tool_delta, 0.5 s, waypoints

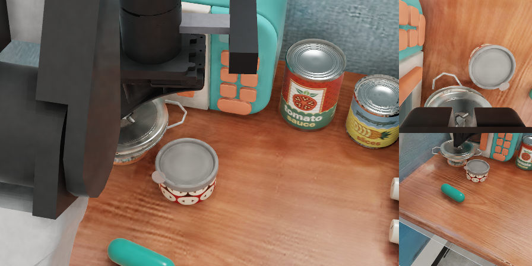R -89 502 460, -1 100 -4, -3 -4 -100, 1. Camera 572, 0 76 65, 100 0 0

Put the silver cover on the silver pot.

R499499509501500500499
